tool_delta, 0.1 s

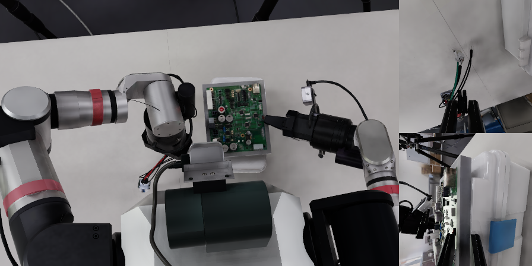R 183 1061 190, -87 40 28, 43 90 2, 18. L -80 1069 116, -1 96 -29, 92 -10 -38, 11. Camera 1212, 0 99 15, 100 0 0

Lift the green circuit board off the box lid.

R500500500500500500482 L482493509497492469489
